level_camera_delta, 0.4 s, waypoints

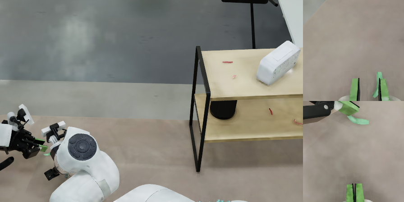R -283 1029 716, -35 85 40, 76 0 65, 4. L -367 1034 814, 59 72 37, 53 1 -85, 25. Camera 1075, 0 71 70, 100 0 0

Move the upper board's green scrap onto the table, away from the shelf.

R499500500500500500496 L515492490471504546501
